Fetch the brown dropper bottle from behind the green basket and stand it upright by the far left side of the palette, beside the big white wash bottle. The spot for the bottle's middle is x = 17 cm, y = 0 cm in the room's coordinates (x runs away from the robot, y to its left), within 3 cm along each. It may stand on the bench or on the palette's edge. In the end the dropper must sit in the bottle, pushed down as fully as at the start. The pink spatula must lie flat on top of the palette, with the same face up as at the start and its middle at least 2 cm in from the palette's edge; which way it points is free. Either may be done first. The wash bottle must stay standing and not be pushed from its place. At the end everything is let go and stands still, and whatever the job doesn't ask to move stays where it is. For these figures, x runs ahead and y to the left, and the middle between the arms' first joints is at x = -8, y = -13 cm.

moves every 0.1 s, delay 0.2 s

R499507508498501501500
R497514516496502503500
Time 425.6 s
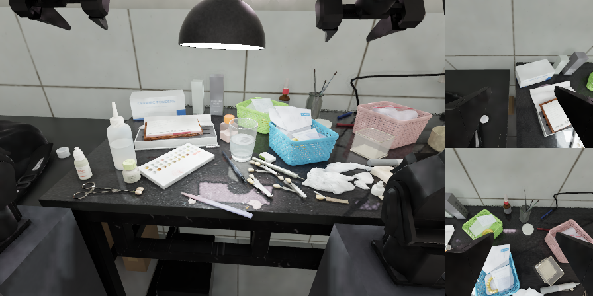C529 R571510388507565576600498493086 L423507398508562578600498491087

R495523527494503504500
R494528534493504505500
R492532540493506504493
R490533542494507504493
R487531544496507502481
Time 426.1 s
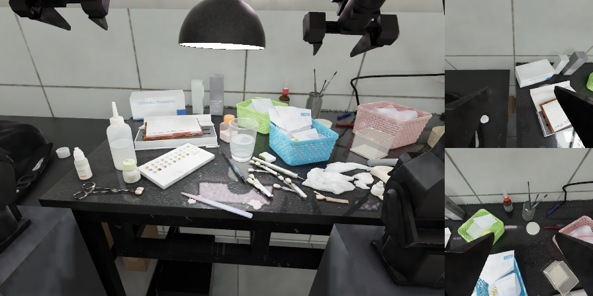C529 R568524403507573568599504486078 L423507398508562578600498491086

R486531545496508501491
R484530545498509499479
R483528545500509498494
R483525544502509498490
R482524543504509498508
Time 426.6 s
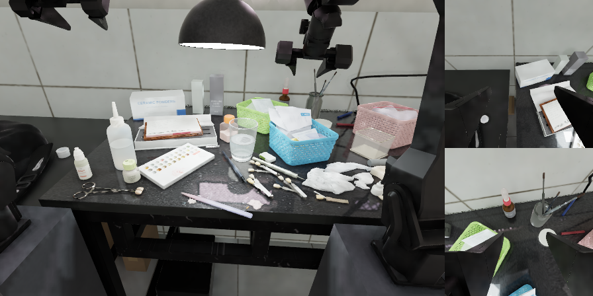C529 R561539423516576563596502473042 L423507398508562578600498491086

R485520535504508498500
R488517527504507498500
R494507514503504499500
R498502505
hold
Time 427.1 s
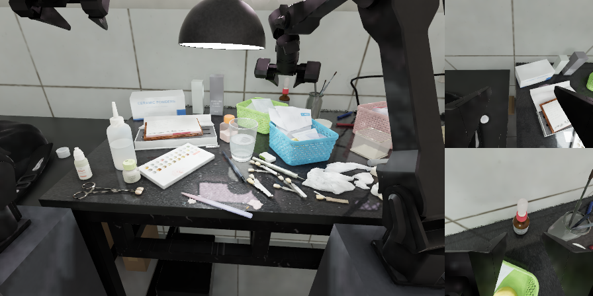C529 R554549439526572564592500462049 L423507398508562578600498491086

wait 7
R504509508
R508519516
R511528522
R510531524
R509524520
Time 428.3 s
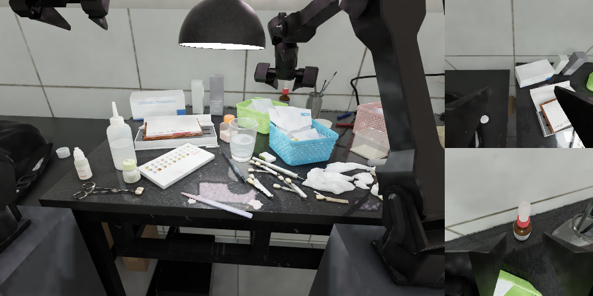C529 R557555444526572564592501461049 L423507398508562578600498491086

R506517514
R504507507500499500475
R500504502500499500475
R500501500500500500486
R500502500500500500489
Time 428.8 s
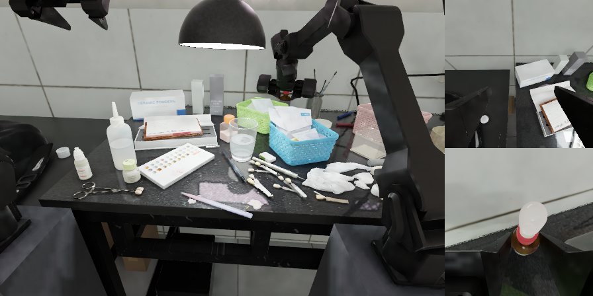C529 R560562450526572565593501462035 L423507398508562578600498491086

R500491499502500499489
R499482496503500499489
R500470493504495499490
R500462491505490499490
R503463489504487498490
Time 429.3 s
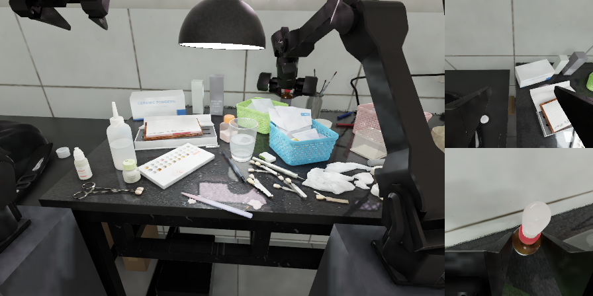C529 R560555448524569568594501466035 L423507398508562578600498491086

R503467488503485498490
R502472489503485499490
R503476490504486499490
R501487494502492499490
R500495498
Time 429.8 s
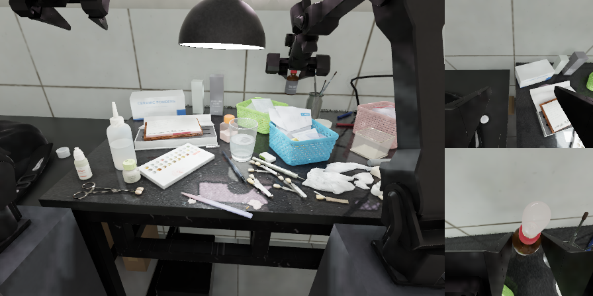C529 R561541443508565575599501488035 L423507398508562578600498491086

hold
hold
hold
hold
hold
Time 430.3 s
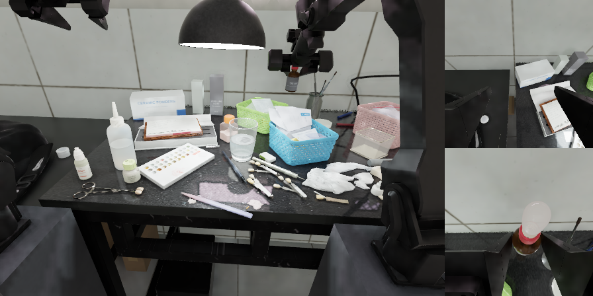C529 R561539442507565576600500491035 L423507398508562578600498491086

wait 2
R499495485499498499490
R497492470498496498490
R496489453497495497490
R495486443497494496490
R494487438497493496490
R494487438498493496490
R492490437500493495490
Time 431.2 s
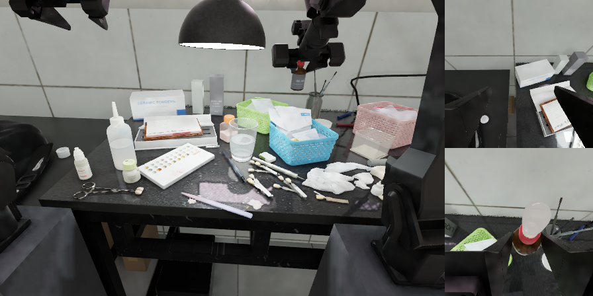C529 R559532417504567574600495500035 L423507398508562578600498491086

R492492437501492495490
R491497438501492496490
R490501439501491496490
R484508441501489497490
R479510444501488498490
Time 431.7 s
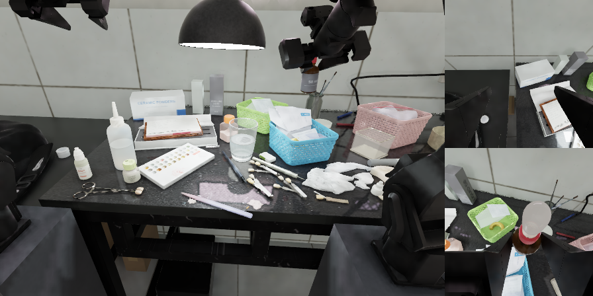C529 R554528389498566575599488513035 L423507398508562578600498491086

R472514450501486499490
R468517454500485500490
R466519459499484501490
R465520462498483501490
R463523465497482500490
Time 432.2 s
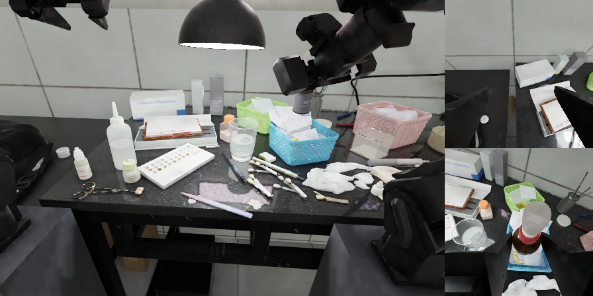C529 R538536362478565573591487540035 L423507398508562578600498491086

R463524467497482500490
R460525470497482499490
R458524474498483497490
R453523482500485495490
R449521487502486495490
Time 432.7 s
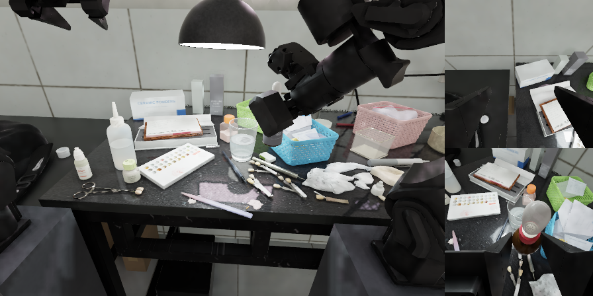C529 R518547348459569560574487566035 L423507398508562578600498491086

R442514496504489498490
R439508503505493501490
R438501510505498505490
R439499514505502507490
R443497521503506509490
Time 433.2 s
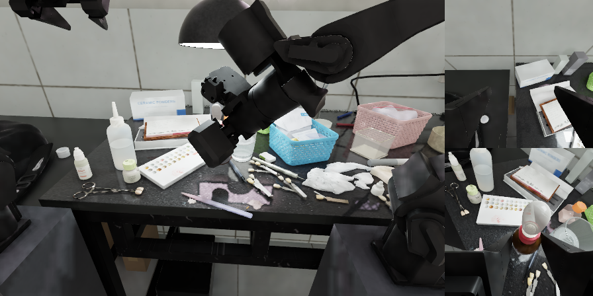C529 R492552347451565558564482575035 L423507398508562578600498491086

R447497526501509510490
R455500533498511511490
R461503538496512511490
R471509535494512507490
R478516529492511503490
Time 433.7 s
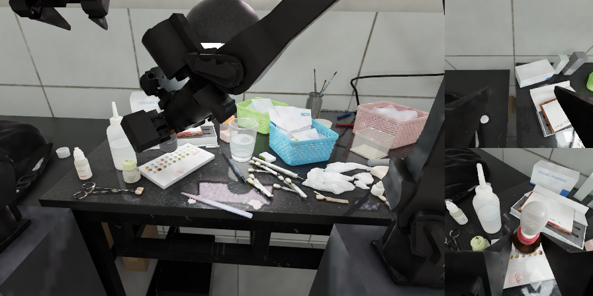C529 R467552362451556566577494563035 L423507398508562578600498491086

R487519518490509499490
R494520510490507496490
R498515504493505496490
R499510502495503497490
R500504501498501499515
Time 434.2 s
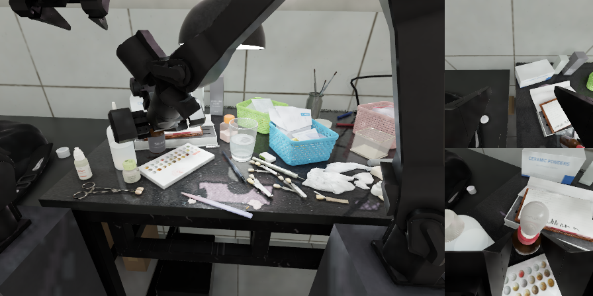C529 R461561370462567564586501551035 L423507398508562578600498491086

R500502500499500499515
R500502499500500500512
hold
R501502499
R500502499
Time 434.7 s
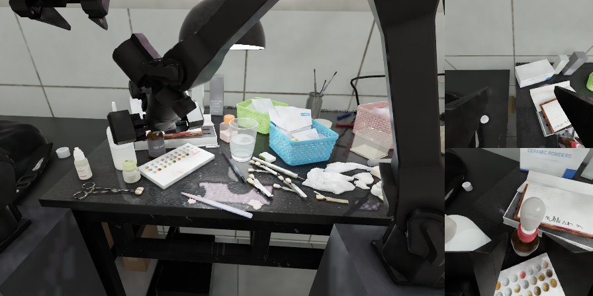C529 R460562371463568564587501550048 L423507398508562578600498491086

hold
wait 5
R505495492499500499500
R510491484497500498500
R518486472496498497500
R525484464495496496500
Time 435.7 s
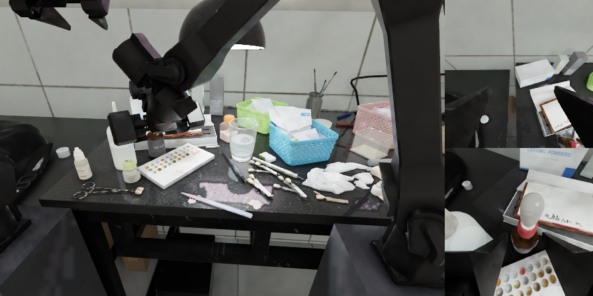C529 R462560367464569562587500550048 L423507398508562578600498491086

R532491460495491494500
R535498458495486493500
R538504460495483493500
R538505462496482494500
R538507463496482496492
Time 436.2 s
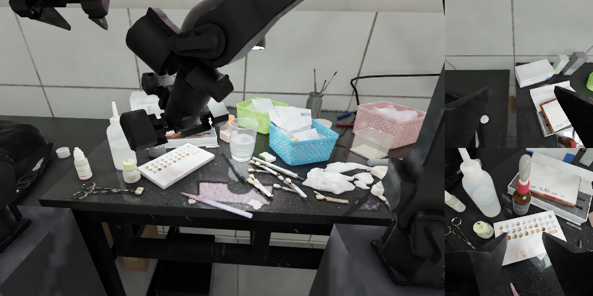C529 R478556348461578549577498564048 L423507398508562578600498491086

R538508463497482497492
R537510464497481499490
R536510465498481500500
R530509471499484501500
R523507477500487501505
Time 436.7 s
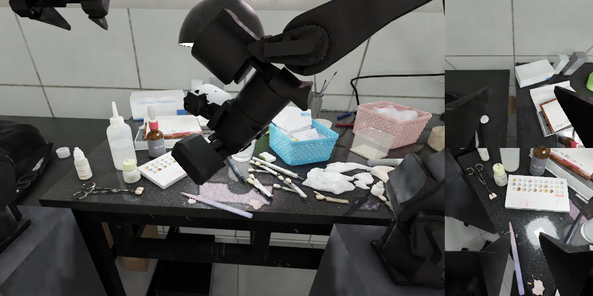C529 R497559330451581531553500585030 L423507398508562578600498491086

R512504488500493501500
R504501496
hold
hold
hold
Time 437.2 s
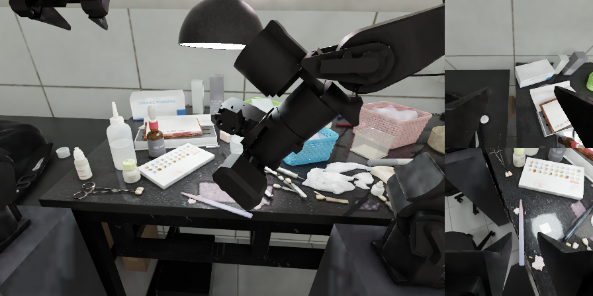C529 R502561324446581525542500591035 L423507398508562578600498491086

R495510502500500500488
R490520504500500500488
R487526506
R486528506500499499505
R490521505
R493513503
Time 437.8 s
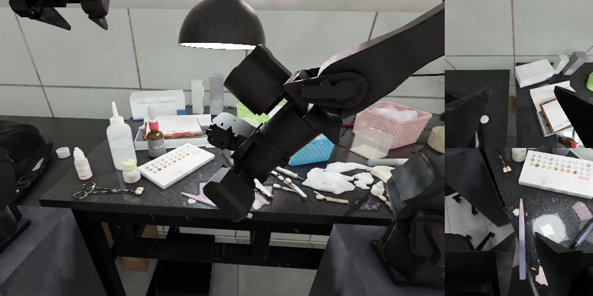C529 R498571326447581525542500591023 L423507398508562578600498491086

R497506501500500500477
R500503500500500500477
R500501500500500500490
R501501500500500500494
R500493502500501500494
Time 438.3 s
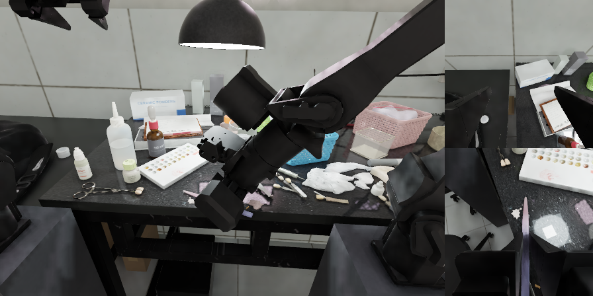C529 R496574327447581525542500591007 L423507398508562578600498491086

R499485504500501500494
R492482510500506500494
R488485516500511501494
R488490519500513501494
R488493519500513500494
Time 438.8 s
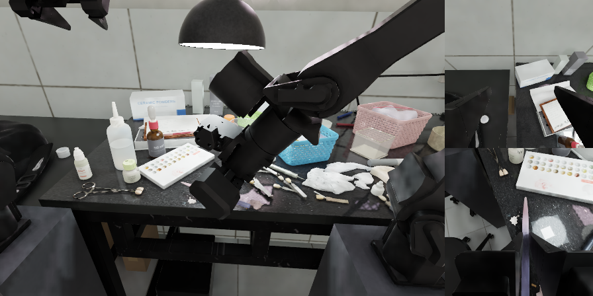C529 R493568331449581530551500586007 L423507398508562578600498491086

R493497510500507500494
R497498503
hold
hold
hold
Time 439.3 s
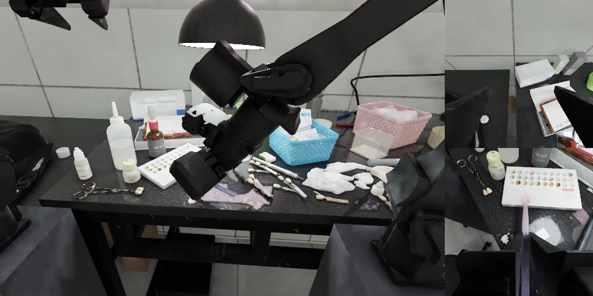C529 R491567335452581534558500581007 L423507398508562578600498491086

hold
R494496509499507500494
R489494517499513500494
R483491527499521500494
R481493531499524500494
R479496534500526501494
R479500534500526501494
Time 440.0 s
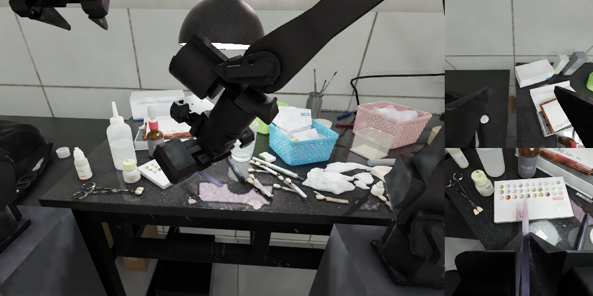C529 R485564344462582544577501564007 L423507398508562578600498491086

R478505532499521503494
R480510529499517504494
R487514519499509502494
R492515510500504501494
R497510504500501500516
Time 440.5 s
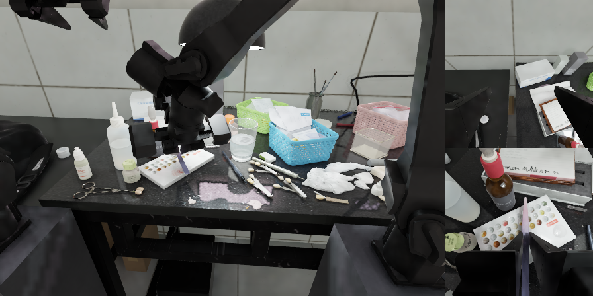C529 R475568358476581553593504536007 L423507398508562578600498491086

R499504500500500500516
R501501500500500500514
hold
hold
hold
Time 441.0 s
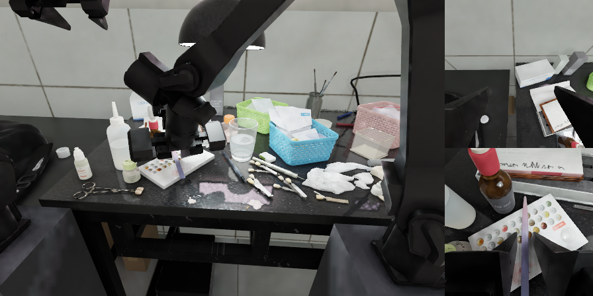C529 R475571359476581553593504535020 L423507398508562578600498491086

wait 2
R503491492500499499500
R505481485500497499500
R516476477501492498506
R528478472502487497506
R536481471503484498525
R539483473503482500521
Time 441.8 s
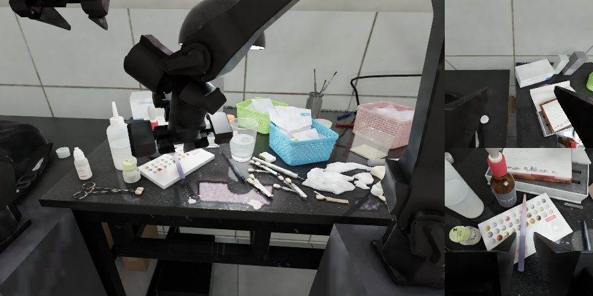C529 R481562351473581552590501545027 L423507398508562578600498491086

R540484476504483503523
R538484478506483505508
R531487483507487505506
R524490488506490504500
R512494494503495503500
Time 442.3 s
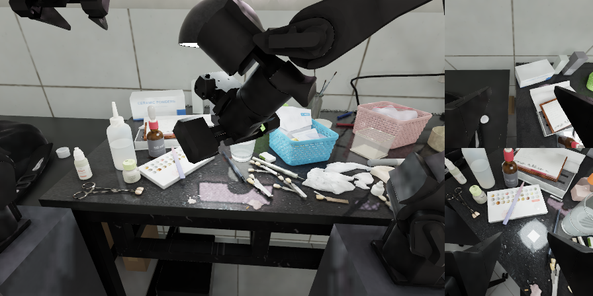C529 R499554339454575548573501569058 L423507398508562578600498491086

R504499498
hold
hold
hold
hold
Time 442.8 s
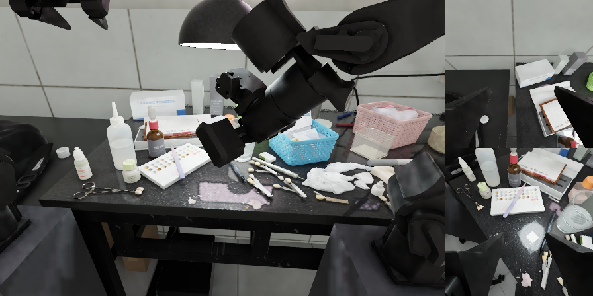C529 R502552337450572548570501571058 L423507398508562578600498491086

hold
hold
hold
hold
hold
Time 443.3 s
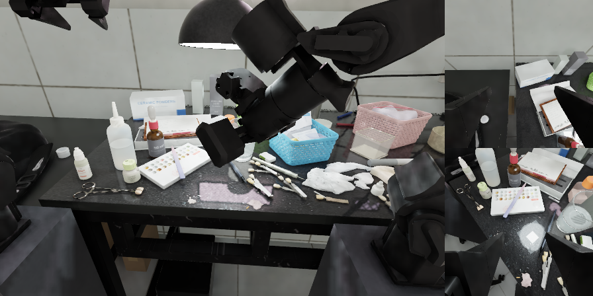C529 R502552337450572548570501571058 L423507398508562578600498491086

hold
hold
hold
hold
hold
